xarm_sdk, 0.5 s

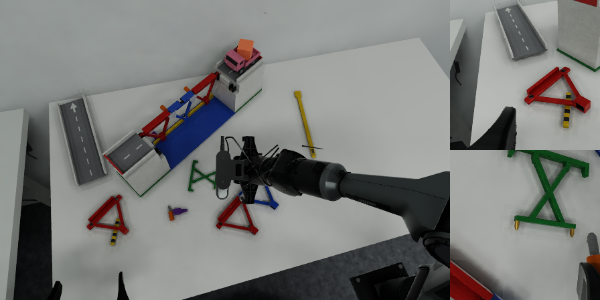R 349 -32 72, 45 34 -83, 89 -24 38, 9. L 174 285 144, 93 -5 -36, -11 -98 -16, 100. Camera 98 54 740, 41 -11 -90, -26 -97 0
right.set_servo_cartesian([349.5, -32.2, 71.7, 155.2, -24.2, 85.4])
right.set_gripper_position(80)
left.set_servo_cartesian([173.6, 284.8, 143.5, -156.8, -66.6, -28.0])
left.set_gripper_position(850)

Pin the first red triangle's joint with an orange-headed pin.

right.set_servo_cartesian([322.1, -21.5, 79.0, 152.7, -8.3, 104.6])
right.set_gripper_position(0)
left.set_servo_cartesian([173.6, 284.7, 143.6, -156.9, -66.7, -27.9])
